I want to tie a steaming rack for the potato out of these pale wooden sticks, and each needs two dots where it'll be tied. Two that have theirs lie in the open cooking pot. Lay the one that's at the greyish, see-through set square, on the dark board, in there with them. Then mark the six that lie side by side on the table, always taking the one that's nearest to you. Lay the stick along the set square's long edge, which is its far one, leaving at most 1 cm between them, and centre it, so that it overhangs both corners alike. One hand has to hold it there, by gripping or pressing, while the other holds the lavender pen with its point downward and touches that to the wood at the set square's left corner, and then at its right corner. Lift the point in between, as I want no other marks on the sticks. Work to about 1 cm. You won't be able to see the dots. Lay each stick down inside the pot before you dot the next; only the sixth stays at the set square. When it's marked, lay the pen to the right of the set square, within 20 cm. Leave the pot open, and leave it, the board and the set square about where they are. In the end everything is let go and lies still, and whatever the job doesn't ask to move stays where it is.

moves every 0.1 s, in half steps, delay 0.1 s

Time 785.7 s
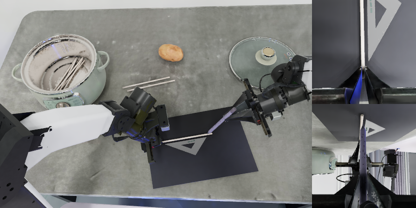C560 R537655328411543484517498401009 L493679320541591506514500401004

R498498502
R498498502
R498496504
R498494504
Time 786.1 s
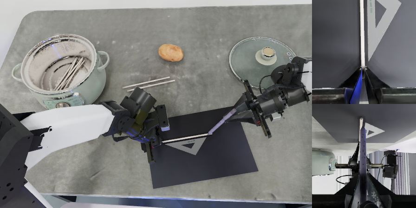C560 R537656328411543484517498401009 L493679320541591506514500401004

R498492504
R498492504
R498492504
R498492504
R498492504
R498492504
R498492502
R500496500
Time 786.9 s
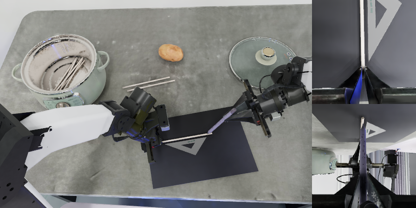C560 R537656328411542485516499401009 L493679320541591506515500401004

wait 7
R498502500
hold
hold
R500504500
hold
R500504500
R500504502
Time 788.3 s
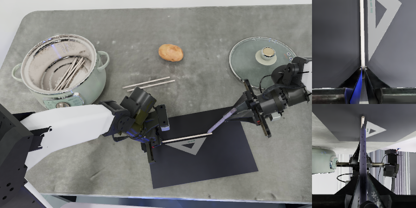C560 R537656328410542485516499401009 L493679320541591506515500401004

R500504500
R500504500
R500504500
R500504500
R500504500
R500504500
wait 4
R500504500
R500504500
R500504498
R502506498
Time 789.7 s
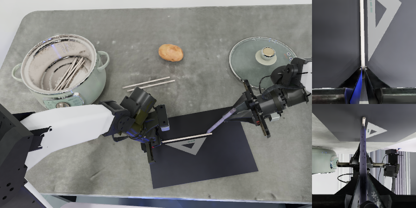C560 R537656329410541485516499401009 L493679320541591506515500401004

R502506498
R502504498
R502504498
R502504498
hold
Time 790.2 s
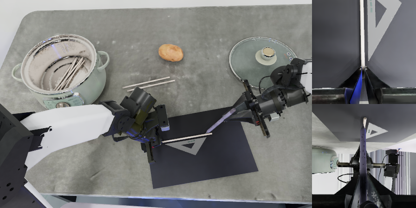C560 R537657329411542485516499401009 L493679320542591505514499401004

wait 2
R500492500
R500486500
R500480500
R498478500
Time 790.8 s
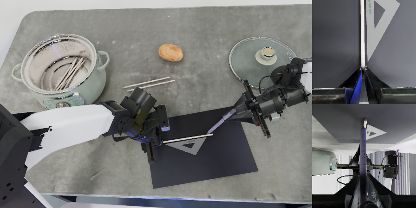C560 R537656328411543485516499401009 L493679320542591505514500401004

R498482498
R496488498
R498494500
R498498502
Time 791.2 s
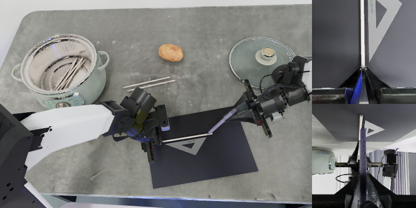C560 R537655327411543484517498401009 L493679320541591506514500401004

R498498504
R498498504
R498498504
R498496506
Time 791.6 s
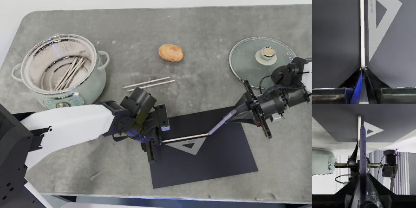C560 R537656327411543484517498401009 L493679320541591506514500401004

R498494506
R498494506
R498494506
R498494506
R498496504
R498496502
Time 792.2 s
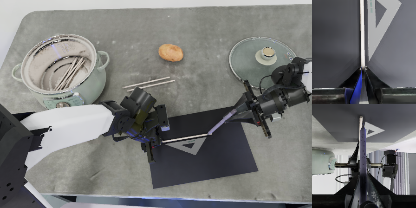C560 R537656328411542484517499401009 L493679320541591506514500401004

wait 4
R500500500
R500500502
hold
R500502502
hold
R500502500
R500504500
R500504500
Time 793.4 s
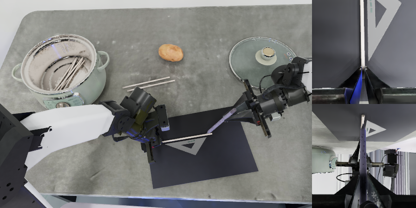C560 R537655328410542485516500401009 L493679320541591506514500401004

R500504500
R500504500
R500504500
hold
